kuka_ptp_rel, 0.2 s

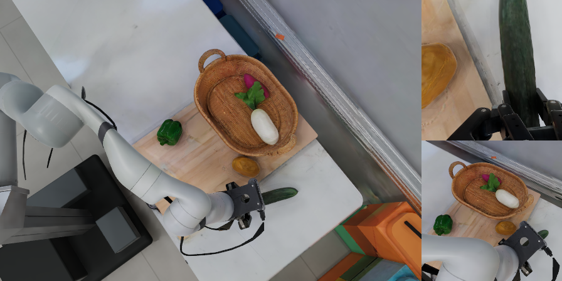R joints -128 -120 -56 -54 152 57 243, 646 -290 68, 43 0 -90, 14 -99 7, 32. Camera 531 -313 1102, 4 23 -97, 99 -16 0

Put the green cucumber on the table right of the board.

PTP_REL {A1 -2.83, A2 -1.18, A3 -0.05, A4 4.88, A5 -3.04, A6 2.79, A7 4.83}
GRIP(0.0)
